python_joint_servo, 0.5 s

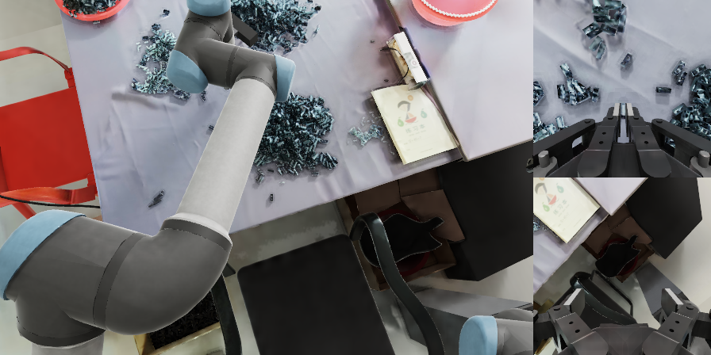R joints -203 -117 117 -89 -91 19, 320 -391 301, -3 -1 -100, -66 -75 2, 85. L joints -211 -32 48 -105 -90 27, 781 82 39, -1 1 -100, -85 -53 0, 5. Camera 316 99 834, 23 -6 -97, -26 -96 0
right.servo_j([-3.545, -2.049, 2.043, -1.546, -1.587, 0.326])
right.gripper.move(0.085)
left.servo_j([-3.688, -0.562, 0.846, -1.840, -1.571, 0.464])
left.gripper.move(0.005)

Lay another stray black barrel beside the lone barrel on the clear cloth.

left.servo_j([-3.689, -0.575, 0.835, -1.831, -1.571, 0.465])
left.gripper.move(0.000)
